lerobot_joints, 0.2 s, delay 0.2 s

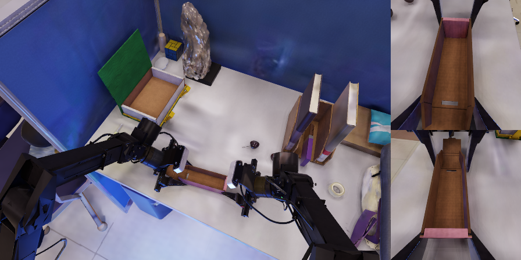R joints 6 127 86 -33 -53 -73, 424 -108 21, 3 82 -58, 100 -4 0, 49. L joints -15 132 93 -24 48 61, 433 22 10, 0 -82 -57, -100 0 0, 62. Camera 166 -77 747, 50 13 -86, 24 -97 0
{"right_j1.pos": 6.4, "right_j2.pos": 126.6, "right_j3.pos": 85.6, "right_j4.pos": -33.2, "right_j5.pos": -52.7, "right_j6.pos": -73.5, "right_grip.pos": 56, "left_j1.pos": -15.3, "left_j2.pos": 132.4, "left_j3.pos": 93.0, "left_j4.pos": -24.5, "left_j5.pos": 48.4, "left_j6.pos": 61.2, "left_grip.pos": 71}

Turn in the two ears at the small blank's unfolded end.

{"right_j1.pos": 6.4, "right_j2.pos": 126.6, "right_j3.pos": 85.6, "right_j4.pos": -33.2, "right_j5.pos": -52.7, "right_j6.pos": -73.5, "right_grip.pos": 45, "left_j1.pos": -16.3, "left_j2.pos": 130.8, "left_j3.pos": 97.1, "left_j4.pos": -34.5, "left_j5.pos": 42.9, "left_j6.pos": 63.8, "left_grip.pos": 73}
